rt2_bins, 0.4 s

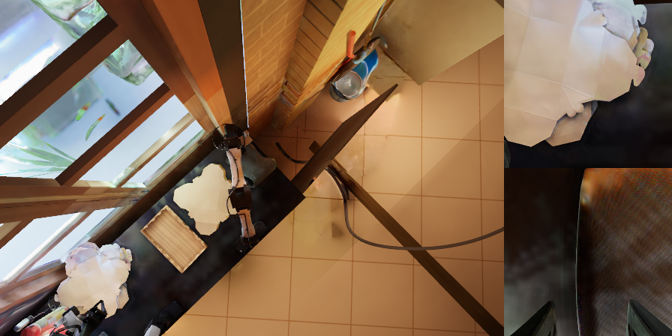R 401 -584 41, 1 -9 -100, -100 4 -2, 42. L 273 352 293, 44 -2 -90, -2 -100 2, 98. Camera 188 -496 1382, 6 -6 -100, -68 -73 0

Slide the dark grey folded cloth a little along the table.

0 128 128 127 127 129 128 147 128 128 128 128 128 128 0
